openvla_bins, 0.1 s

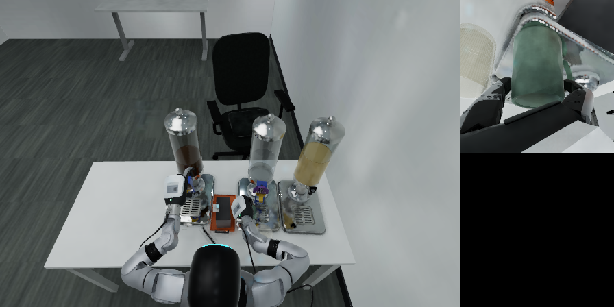R 87 280 1087, 50 32 81, -49 -66 57, 74, tips 12 90 173, 10 184 179, -1 112 104, -22 117 102, -41 127 102. L -155 119 978, 57 -9 81, -20 -98 3, 90, tips 13 85 167, 17 196 177, 17 112 102, 38 117 97, 57 126 94. Camera 1108, 0 -65 -76

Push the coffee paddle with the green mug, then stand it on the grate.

127 125 123 128 126 128 75 128 128 128 128 128 128 128 128 128 128 128 128 128 128 128 127 129 127 126 138 122 255 128 128 128 128 128 128 128 128 128 128 128 128 128 128 128
